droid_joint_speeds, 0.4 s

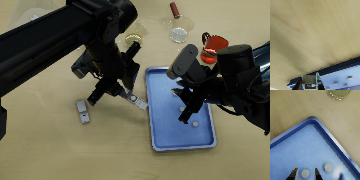R joints 22 84 37 -4 -22 -26, 300 -117 38, 39 56 -73, 82 -57 -1, 20. L joints -36 120 97 -66 24 -92, 279 3 48, -25 -33 -91, 82 -58 -1, 18. Camera 2 12 711, 40 -4 -92, 0 -100 4

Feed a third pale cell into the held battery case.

[-0.01, 0.03, -0.05, 0.08, -0.01, -0.01, 0.77, 0.00, 0.00, 0.00, 0.00, 0.00, 0.00, 0.97]
